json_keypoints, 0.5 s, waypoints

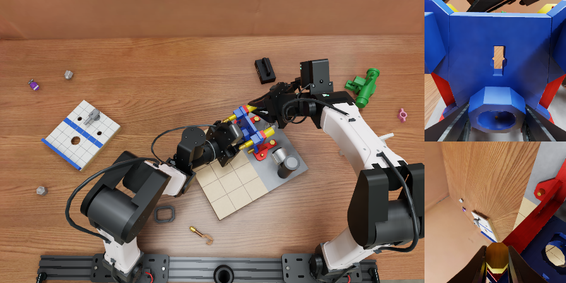R 403 -79 159, 28 74 -61, -62 -35 -71, 20. L 342 -51 98, 47 -84 -26, -87 -49 -1, 44. Camera 25 33 888, 36 0 -93, 0 -100 0
{"right": {"points": [369.6, -168.3, 232.1, 415.2, -72.1, 173.1, 390.4, -86.3, 144.6]}, "left": {"points": [285.1, 49.5, 129.2, 313.8, -67.1, 97.5, 369.7, -35.9, 97.9]}}

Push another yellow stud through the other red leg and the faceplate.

{"right": {"points": [365.9, -174.2, 237.5, 418.3, -78.2, 181.4, 385.1, -96.2, 144.4]}, "left": {"points": [286.7, 52.2, 128.4, 335.6, -53.2, 96.8, 353.0, -43.3, 96.9]}}
